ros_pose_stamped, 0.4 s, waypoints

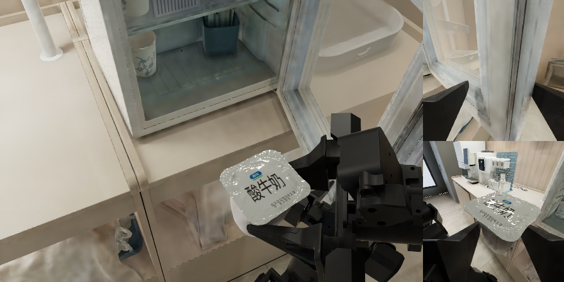R 185 -85 295, 59 75 -29, 79 -61 1, 52. L 222 -303 82, 45 -89 -3, -89 -45 -1, 85. Camera 41 38 615, 57 -27 -77, -42 -91 0
right_pose: {position: {x: 0.1851, y: -0.0853, z: 0.2947}, orientation: {x: -0.721, y: -0.355, z: -0.536, w: 0.259}}
right_gripper: {position: 0.0523}
left_pose: {position: {x: 0.2221, y: -0.3027, z: 0.0815}, orientation: {x: 0.610, y: -0.377, z: 0.595, w: 0.364}}
left_gripper: {position: 0.0853}

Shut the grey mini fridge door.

right_pose: {position: {x: 0.1593, y: -0.0789, z: 0.2892}, orientation: {x: -0.703, y: -0.389, z: -0.523, w: 0.284}}
right_gripper: {position: 0.0479}
left_pose: {position: {x: 0.2340, y: -0.2763, z: 0.0840}, orientation: {x: 0.613, y: -0.370, z: 0.599, w: 0.359}}
left_gripper: {position: 0.0860}
